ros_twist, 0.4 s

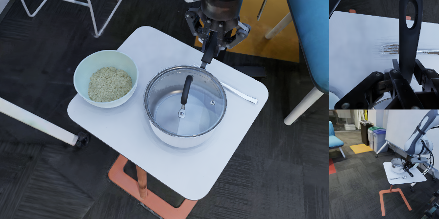R 495 -138 110, 0 1 -100, 49 87 1, 24. Camera 886 -256 571, -46 1 -89, 3 100 0

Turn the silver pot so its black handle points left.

twist: {linear: {x: 0.083, y: 0.060, z: 0.000}, angular: {x: 0.00, y: 0.01, z: -0.72}}
gripper: {position: 0.000}
